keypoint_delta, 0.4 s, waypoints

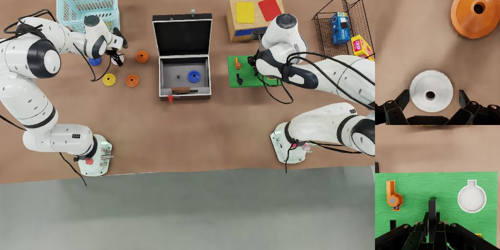R 334 1025 500, 0 100 0, 100 0 4, 13. L -429 1209 640, 0 100 0, 57 0 -83, 89. Camera 1217, -1 98 20, 100 1 0

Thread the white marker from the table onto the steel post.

R500500500513500500487500499 L502506505478499534523500467
